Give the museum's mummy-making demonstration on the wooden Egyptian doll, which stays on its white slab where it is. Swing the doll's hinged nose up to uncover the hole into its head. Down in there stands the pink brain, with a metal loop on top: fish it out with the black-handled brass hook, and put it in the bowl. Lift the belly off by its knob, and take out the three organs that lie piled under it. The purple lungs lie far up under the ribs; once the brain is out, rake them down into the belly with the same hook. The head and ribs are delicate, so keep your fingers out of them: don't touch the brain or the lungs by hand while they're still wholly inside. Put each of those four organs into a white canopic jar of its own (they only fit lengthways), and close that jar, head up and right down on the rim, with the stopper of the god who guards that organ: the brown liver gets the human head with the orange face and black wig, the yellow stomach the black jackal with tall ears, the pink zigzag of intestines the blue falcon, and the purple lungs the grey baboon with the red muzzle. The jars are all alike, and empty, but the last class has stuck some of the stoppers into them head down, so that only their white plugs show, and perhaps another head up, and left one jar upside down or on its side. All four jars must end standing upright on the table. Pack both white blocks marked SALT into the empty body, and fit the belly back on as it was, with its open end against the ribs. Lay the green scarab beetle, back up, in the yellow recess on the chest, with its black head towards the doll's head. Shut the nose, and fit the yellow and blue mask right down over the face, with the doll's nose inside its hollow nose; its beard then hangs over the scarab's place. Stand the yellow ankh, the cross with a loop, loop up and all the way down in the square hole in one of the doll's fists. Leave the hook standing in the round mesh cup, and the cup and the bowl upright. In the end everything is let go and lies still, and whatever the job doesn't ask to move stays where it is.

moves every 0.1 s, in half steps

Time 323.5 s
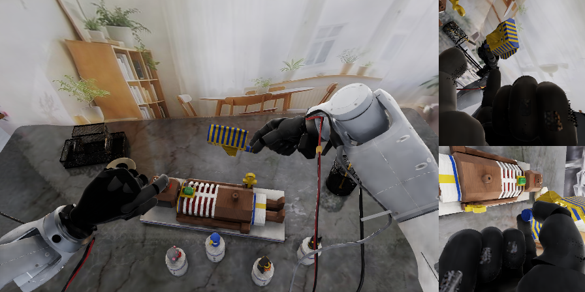C549 R517619354404515476501416445010e583597267 L466612322565564541548423543039e373574239

R457474463474494526493 L518470502528508497500
R455476462471496527493 L518468502528506497500
R454478461471494527493 L518470502527506498500
R454478461471494527493 L519470500527506498500
R454478461471494527493 L518470502528506497500
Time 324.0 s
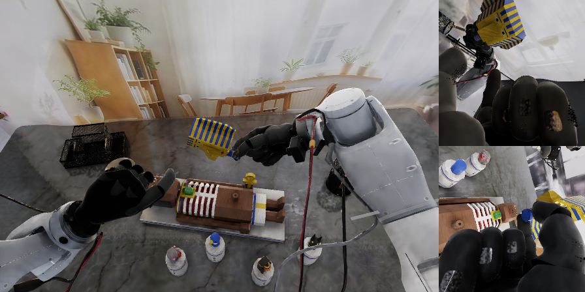C549 R505612344406485471524408469010e579600267 L471605321569551552549415519039e375578241

R457480463475494524493 L516472501525506497500
R466486468478496519493 L513476501520506499500
R471488474483496515493e497506493 L511480502515504498500
R484494485490498508493e506500499 L505488503510502499500
R489500488492498505493 L504490500508502498500
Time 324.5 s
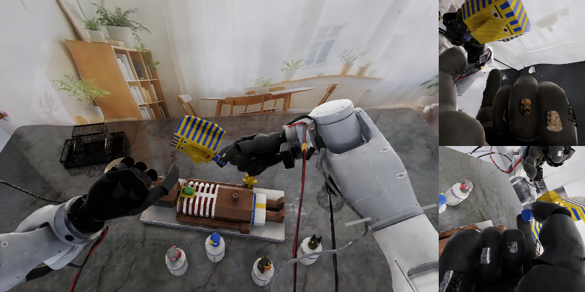C549 R498609338410467472538409484010e576602266 L473600321572542555548412504039e377580244

R487494487490498508493 L504488500510502499500
R484494485490498508493 L506490502510502499500
R486496489493498507493 L506490502507502500500
R488494490493498507493 L504492500506502499500
R488494490493498507493e504498500 L504490500507502500500
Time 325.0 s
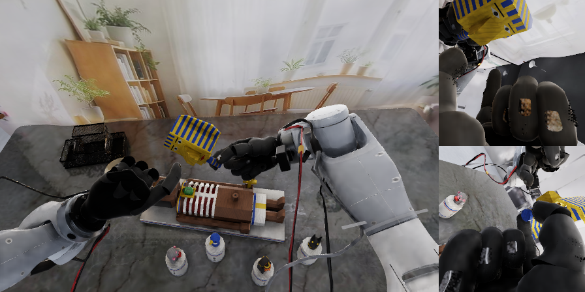C549 R496607335412460473544411490010e575604265 L474598321573539556548412499039e378581245

R489496491494498506493e507498500 L504492500507502500500
R491502492494498501493 L503492502506500499500
R494500494 L502496501
R497500498
hold
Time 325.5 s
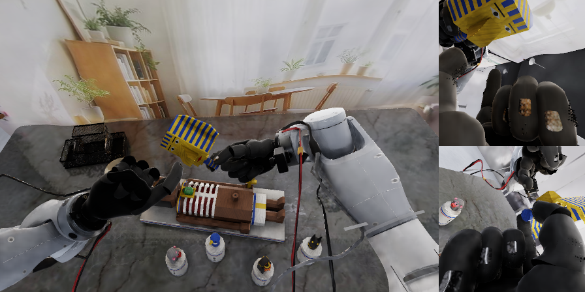C549 R494607334414456474546412494010e576603265 L475597321573537557548412495039e378581245

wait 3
L514506516501500498500
L523512527500500496500
L522514528
L511510516
L509506515
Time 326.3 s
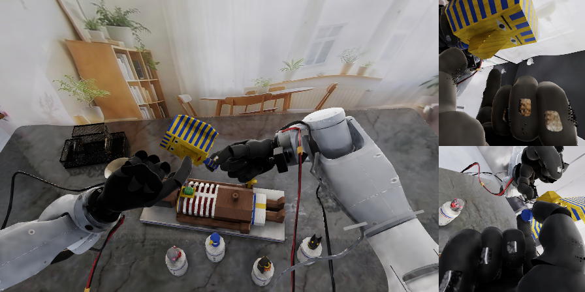C549 R494607334414456474547412494010e575603265 L479599326574535558546411495039e382586249

L512506515
L512506515
L509506513
L509506513
L507506512
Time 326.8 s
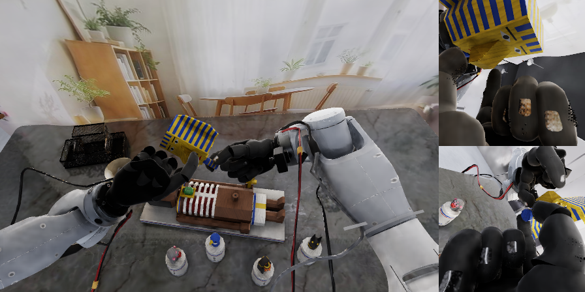C549 R494607334414456474547412494010e575603265 L482600329574535558546411495039e385588252

L507506512
L505506510
L504504505500500500463
L502502501500500500463
L500502500500500500481
